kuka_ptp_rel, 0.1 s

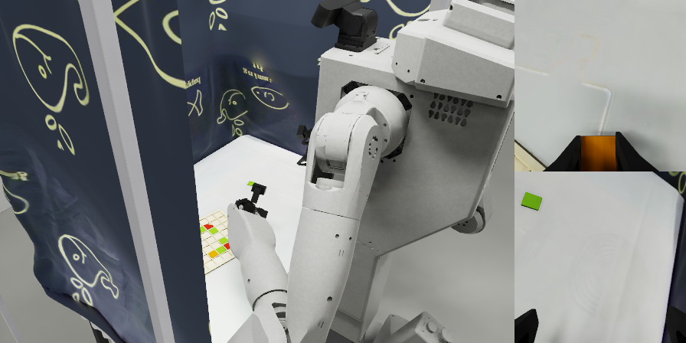R joints 37 -1 -8 141 42 -41 39, 359 -268 134, 77 -2 -64, 31 -86 40, 89. L joints -13 38 -29 -123 -9 33 39, 356 43 40, 31 -65 -69, -95 -29 -15, 24. Camera -275 892 949, 48 -67 -56, -81 -59 0

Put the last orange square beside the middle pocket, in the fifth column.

L: PTP_REL {A1 -2.71, A2 -2.86, A3 3.10, A4 -0.18, A5 0.80, A6 1.03, A7 -3.23}
L: GRIP(14.2)
